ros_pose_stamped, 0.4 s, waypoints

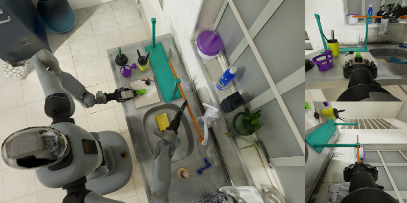R 619 104 311, 69 72 0, 0 0 100, 12. L 350 335 39, 97 -4 -24, -5 -100 0, 60. Camera 347 -166 1444, 8 28 -96, 96 -29 0
right_pose: {position: {x: 0.6187, y: 0.1038, z: 0.3115}, orientation: {x: 0.262, y: 0.656, z: 0.656, w: 0.265}}
right_gripper: {position: 0.0120}
left_pose: {position: {x: 0.3501, y: 0.3353, z: 0.0393}, orientation: {x: 0.788, y: -0.020, z: 0.616, w: 0.012}}
left_gripper: {position: 0.0596}

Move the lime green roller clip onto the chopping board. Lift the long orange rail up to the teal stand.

right_pose: {position: {x: 0.6185, y: 0.1452, z: 0.3113}, orientation: {x: 0.261, y: 0.656, z: 0.656, w: 0.265}}
right_gripper: {position: 0.0000}
left_pose: {position: {x: 0.3502, y: 0.3352, z: 0.0395}, orientation: {x: 0.788, y: -0.020, z: 0.616, w: 0.012}}
